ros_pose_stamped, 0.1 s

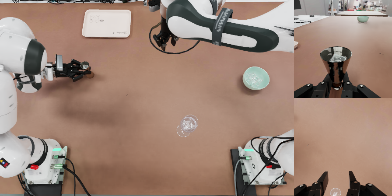R 397 -64 355, -1 0 -100, 50 -86 0, 43. L 445 354 59, 18 -92 -34, -98 -19 0, 24. Camera -78 15 1020, 35 1 -94, 0 -100 -1
right_pose: {position: {x: 0.3974, y: -0.0637, z: 0.3551}, orientation: {x: 0.965, y: 0.260, z: -0.005, w: 0.000}}
right_gripper: {position: 0.0433}
left_pose: {position: {x: 0.4445, y: 0.3541, z: 0.0586}, orientation: {x: 0.631, y: -0.520, z: 0.443, w: 0.367}}
left_gripper: {position: 0.0236}

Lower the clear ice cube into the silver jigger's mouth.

right_pose: {position: {x: 0.3972, y: -0.0638, z: 0.3551}, orientation: {x: 0.966, y: 0.260, z: -0.004, w: 0.001}}
right_gripper: {position: 0.0436}
left_pose: {position: {x: 0.4425, y: 0.3551, z: 0.0568}, orientation: {x: 0.632, y: -0.523, z: 0.442, w: 0.363}}
left_gripper: {position: 0.0064}
